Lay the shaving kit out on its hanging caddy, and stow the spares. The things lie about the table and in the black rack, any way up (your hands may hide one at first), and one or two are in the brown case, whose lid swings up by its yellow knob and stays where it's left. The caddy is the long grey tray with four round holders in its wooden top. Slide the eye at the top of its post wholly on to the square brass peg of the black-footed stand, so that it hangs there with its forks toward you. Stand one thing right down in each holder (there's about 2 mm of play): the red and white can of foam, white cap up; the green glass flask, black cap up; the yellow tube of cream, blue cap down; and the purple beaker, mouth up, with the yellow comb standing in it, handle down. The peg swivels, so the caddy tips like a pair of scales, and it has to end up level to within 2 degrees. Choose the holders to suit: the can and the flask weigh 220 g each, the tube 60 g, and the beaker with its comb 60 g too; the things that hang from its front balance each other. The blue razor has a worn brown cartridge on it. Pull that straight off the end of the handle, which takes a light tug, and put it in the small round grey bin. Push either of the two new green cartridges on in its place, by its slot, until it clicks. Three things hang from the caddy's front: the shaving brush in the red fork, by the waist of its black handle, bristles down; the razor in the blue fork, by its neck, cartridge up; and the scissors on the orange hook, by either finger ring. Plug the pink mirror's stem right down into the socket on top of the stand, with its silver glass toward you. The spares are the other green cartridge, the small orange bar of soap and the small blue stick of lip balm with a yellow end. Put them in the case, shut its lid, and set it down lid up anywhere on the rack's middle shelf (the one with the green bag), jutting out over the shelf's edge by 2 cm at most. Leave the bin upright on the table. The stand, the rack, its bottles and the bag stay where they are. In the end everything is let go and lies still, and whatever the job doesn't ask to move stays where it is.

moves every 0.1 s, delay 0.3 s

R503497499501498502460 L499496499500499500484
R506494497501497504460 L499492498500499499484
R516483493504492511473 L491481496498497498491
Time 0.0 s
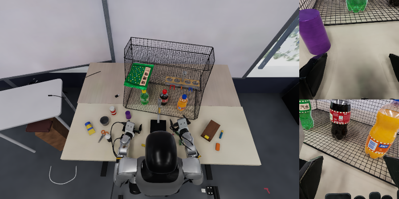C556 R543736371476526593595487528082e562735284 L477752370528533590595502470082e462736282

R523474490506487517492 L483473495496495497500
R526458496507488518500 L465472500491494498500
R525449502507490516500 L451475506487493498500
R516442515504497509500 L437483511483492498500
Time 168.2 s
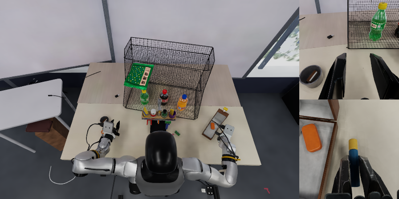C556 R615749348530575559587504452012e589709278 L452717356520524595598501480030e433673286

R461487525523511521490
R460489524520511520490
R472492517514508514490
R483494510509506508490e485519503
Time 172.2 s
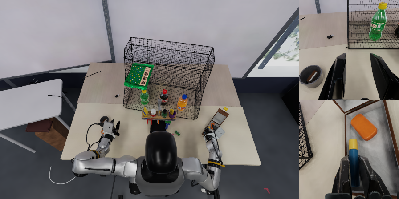C556 R595753357518560578567550446012e577726276 L452717356520524595598501480030e433673286

hold
hold
hold
hold
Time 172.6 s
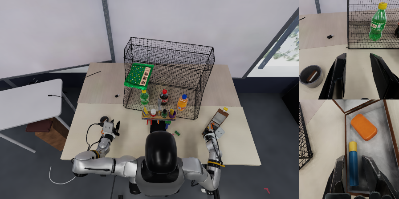C556 R595753357518560578567550446022e577726276 L452717356520524595598501480030e433673286

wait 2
R500498498
R500496496
R501487491
R502480486
R502474484
R501473484
R496476488501495498500
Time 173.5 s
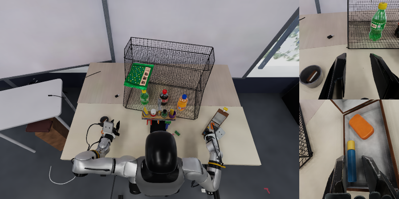C556 R595751355518561577567550445022e577725274 L452717356520524595598501480030e433673286

R492482492501491497500
R483489498501482494500
R475494502501475492500e505493498
R469499502501468488500e507492500
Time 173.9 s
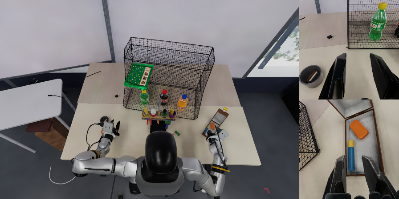C556 R595744349517560578569549447022e579722270 L452717356520524595598501480030e433673286

R465502501500465485500
R464503496499463482500
R462505493499463481500
R463506490499464481500
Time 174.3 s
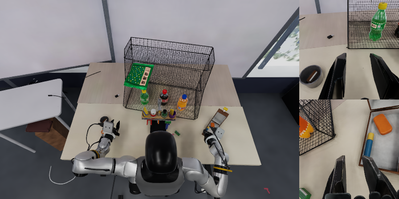C556 R585742350495557582589541477022e581718269 L452717356520524595598501480030e433673286

R463505490500464481500
R458509493499463482500
R453512496499463483500
R451516500499466486500
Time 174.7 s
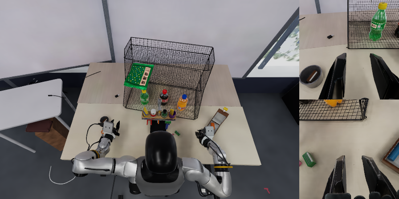C556 R573743348475561575596523514022e585713269 L452717356520524595598501480030e433673286

R453519500499469488500
R466518499498478492500
R479514497497486494500
R492510497497494497500
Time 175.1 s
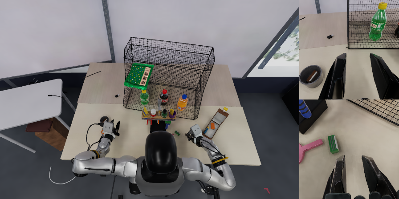C556 R555746348456567559582503558022e589709277 L452717356520524595598501480030e433673286

R499505498498498498500
R503503499
R503501500
R503501501
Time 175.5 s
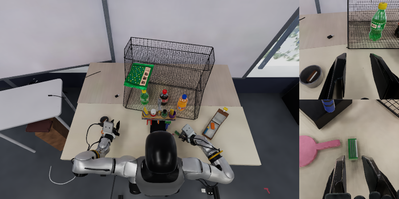C556 R549750347451570552573501568022e589710282 L452717356520524595598501480030e433673286

R503501501
R503501501
hold
hold
hold
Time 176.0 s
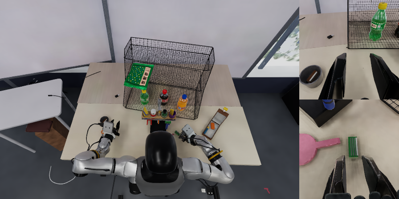C556 R549750347452571551574501568022e589710282 L452717356520524595598501480030e433673286

hold
R498502502
R495505505
R489512509500499500500
R485519512500498501500
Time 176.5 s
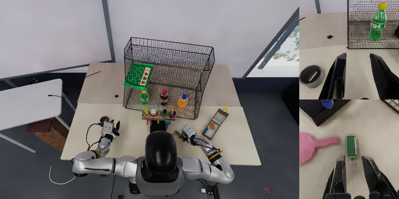C556 R550750347452571551574501567022e589710283 L452717356520524595598501480030e433673286

R488519509
R492515506
R495508502
R496503501
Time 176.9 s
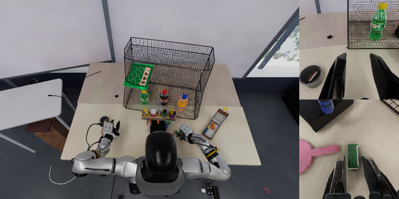C556 R545754351450570551572501569022e587713287 L452717356520524595598501480030e433673286

R498501500
R498500500
R498500500
R498500500
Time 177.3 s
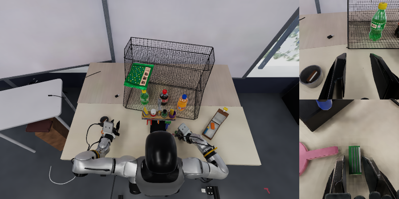C556 R545756352451571550572501569022e586715288 L452717356520524595598501480030e433673286

hold
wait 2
R499500500500500500477
R499500500500500500477
R499500499500500500486
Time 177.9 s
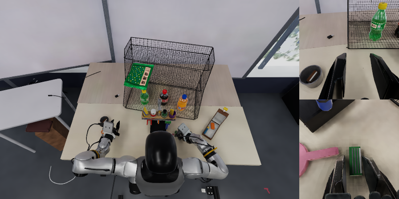C556 R544756352450570551572501569022e586715288 L452717356520524595598501480030e433673286

R500500499500500500486
R500500499500500500486
hold
hold
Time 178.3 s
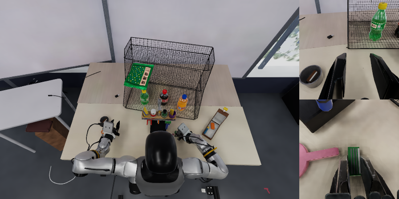C556 R544756352450570551572501569015e586715288 L452717356520524595598501480030e433673286

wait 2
R500497500
R500494500
R500485501
R501477501
R501470502
R501468501
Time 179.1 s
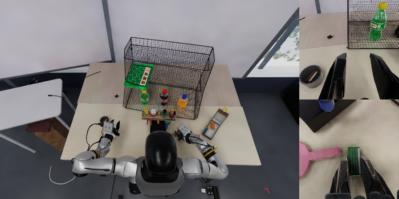C556 R544755352451571550572501569015e586715288 L452717356520524595598501480030e433673286

R506472501501504501490
R511477500501508501490
R524481500503518501490
R534483500504524501490
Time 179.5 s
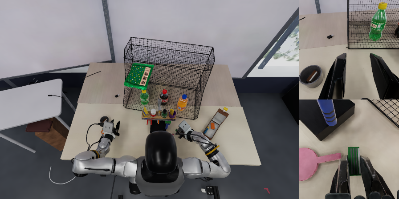C556 R545745352451571551573501569015e588712288 L452717356520524595598501480030e433673286

R546484503504532502490
R553483507504536503490
R558488510502539504490
R561494512499539504490
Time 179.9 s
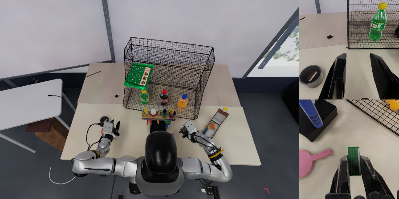C556 R553742351463570561586501551015e588712284 L452717356520524595598501480030e433673286

R561503509498540504490
R558509505497540503490e489518511
R553516499497540502490
R550518495496540500490
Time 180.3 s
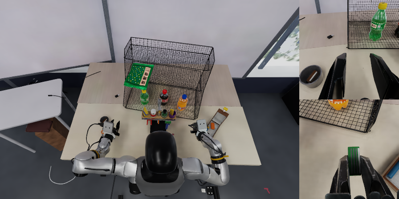C556 R575738355496567574600503502015e585717282 L452717356520524595598501480030e433673286

R544519492496537500490
R538517493497533500490
R527512495498523499490
R519508497498515498490
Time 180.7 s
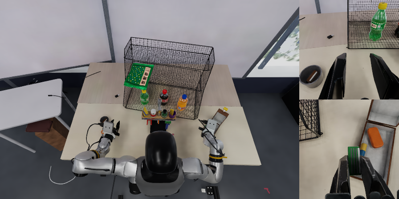C556 R593744355530570565589503455015e580723285 L452717356520524595598501480030e433673286

R509503499499507499490
R503502500
hold
hold
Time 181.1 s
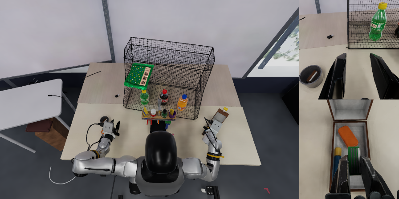C556 R600747353544571556578501437015e578726287 L452717356520524595598501480030e433673286

hold
hold
hold
hold
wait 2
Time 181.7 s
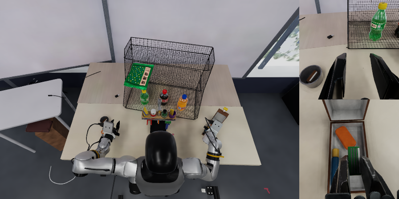C556 R600747353544571555577502436015e577726287 L452717356520524595598501480030e433673286

hold
R500502501
R500504501
R501510500500499500490
R502516500
R502518499
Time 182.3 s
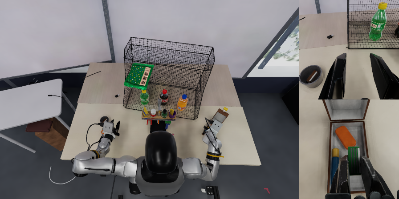C556 R601748353545571555577501436015e577726287 L452717356520524595598501480030e433673286

R502517500
R501512499
R501509499
R500504499
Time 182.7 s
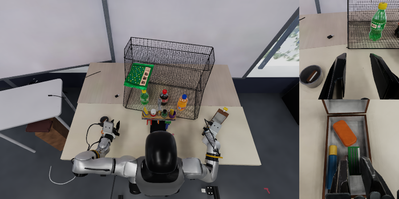C556 R601753353544571555578502437015e577727285 L452717356520524595598501480030e433673286

R500502499
hold
hold
hold
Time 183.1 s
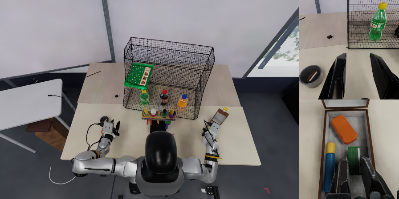C556 R601755353544571555577501437015e576727285 L452717356520524595598501480030e433673286

R500501499500499500514
R500501499500499500506
hold
R501501498
hold
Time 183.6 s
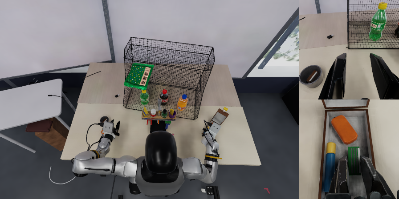C556 R600755354543570557578503438022e576727284 L452717356520524595598501480030e433673286

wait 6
R500498500500500500508
R500495500500500500508
R500485500500501500505
R500475501
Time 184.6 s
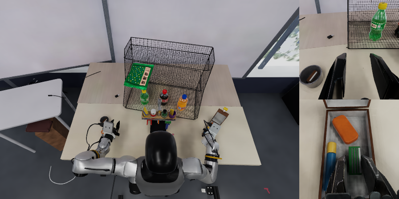C556 R601755353543570557578502438023e576727284 L452717356520524595598501480030e433673286

R500467503
R499463505503499500500
R499465507504498500500
R498466509506498500500
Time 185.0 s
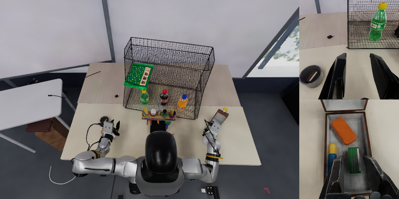C556 R601750352544572554578500437027e577726286 L452717356520524595598501480030e433673286

R499461514509497499500
R499453519512496499500
R506443525513496498500
R511439529512497499500
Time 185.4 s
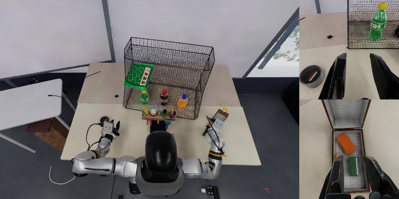C556 R601739354543569558579501439027e581722290 L452717356520524595598501480030e433673286

R522444530507501501500
R527455529501503503500
R525478525493504504500
R521498521488504504500e499465530
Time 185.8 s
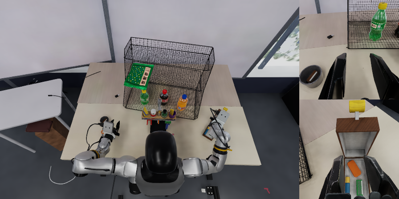C556 R604721362544560567582506442027e584715297 L452717356520524595598501480030e433673286

R513512513488503503500
R509513506490503502500
R505507502495502500500
R502499503
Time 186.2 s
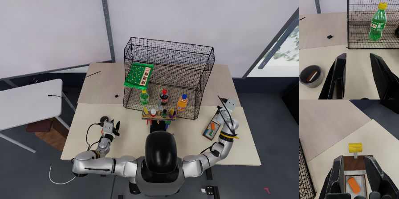C556 R612713372543567560579504439027e587702307 L452717356520524595598501480030e433673286

R501494503
R500493503
R500493503503500500500
R500492503503500500500
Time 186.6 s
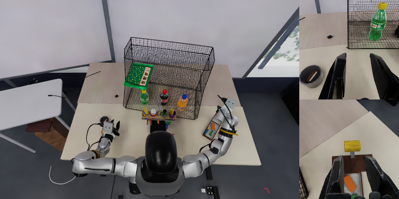C556 R613717371544571555578499438027e586700310 L452717356520524595598501480030e433673286

R500493503
R500494503
R500497501
hold
hold
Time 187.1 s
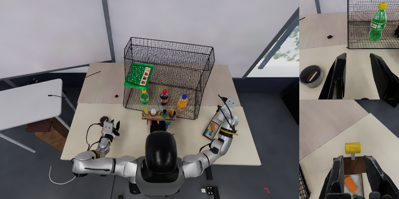C556 R613715372544570557578501438027e586699310 L452717356520524595598501480030e433673286

hold
R502503502500500500508
R504506504500499500508
R508513508500498500505
R511517512
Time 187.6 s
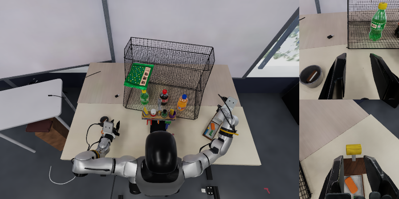C556 R613715372544569557578501438029e586699310 L452717356520524595598501480030e433673286

R511516511500498500500
R508511508
R505506503
R502502502
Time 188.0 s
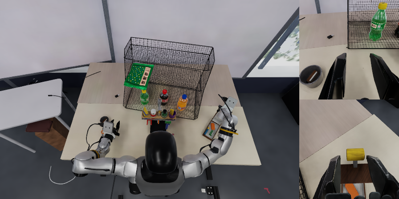C556 R615719375542569558580502440035e586699310 L452717356520524595598501480030e433673286

hold
hold
hold
hold
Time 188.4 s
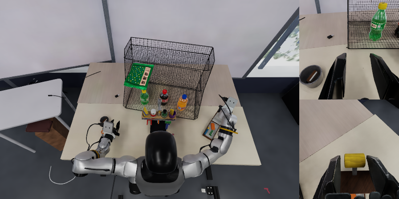C556 R617721377542569558580502440035e586698311 L452717356520524595598501480030e433673286

R500500500500500500464
R500500500500500500464
R500500500500500500477
R500500500500500500477
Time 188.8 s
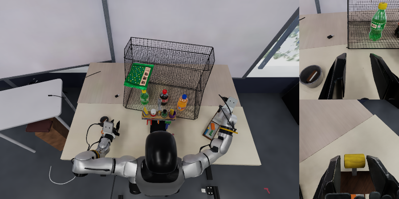C556 R617721377542569559580502440024e586698311 L452717356520524595598501480030e433673286

R500500500500500500477
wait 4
R497499497501500499490
R495498494502500498490
R488496487506500496490
R482494481508499495490
R476493475511499493490
